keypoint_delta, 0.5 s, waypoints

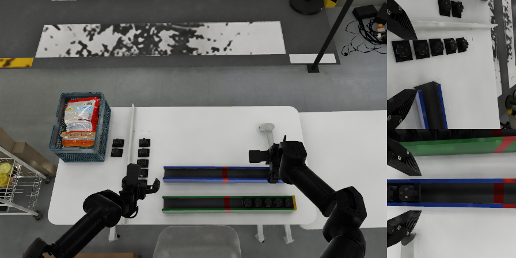R 322 1296 426, -1 100 0, 1 0 100, 72. L -225 1279 400, 12 78 61, 98 -1 -19, 94. Camera 1362, -1 90 45, 100 1 0

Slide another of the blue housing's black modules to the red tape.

R516498500499500496500500505 L536499521533502439564500518
